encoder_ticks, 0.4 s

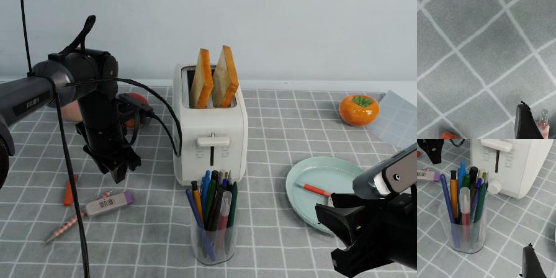R joints 34 58 -28 -16 7 15, 260 -131 195, 71 44 -55, 53 -85 1, 22. L joints -13 132 -110 0 71 23, 459 187 40, 2 2 -100, -62 -78 -3, 28. Camera 16 29 525, 74 -3 -67, -1 -100 3
2440,2702,1724,1863,2131,2224,22,1900,3552,792,2053,2852,2309,28

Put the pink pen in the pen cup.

2440,2702,1724,1863,2131,2224,23,1899,3584,813,2053,2833,2308,28
